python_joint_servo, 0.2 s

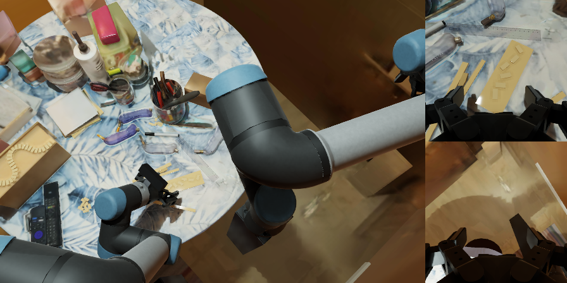R joints -290 -100 100 -90 -90 18, -15 -667 338, 0 0 -100, -79 61 0, 85. L joints -233 -80 154 -194 -107 26, 283 -36 51, 6 -55 -83, -99 -12 1, 85. Camera -21 18 1106, 29 -24 -93, -64 -77 0
right.servo_j([-5.060, -1.745, 1.746, -1.571, -1.572, 0.315])
right.gripper.move(0.085)
left.servo_j([-4.059, -1.390, 2.695, -3.392, -1.867, 0.455])
left.gripper.move(0.085)

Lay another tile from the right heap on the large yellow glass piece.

left.servo_j([-4.116, -1.459, 2.616, -3.134, -1.805, 0.421])
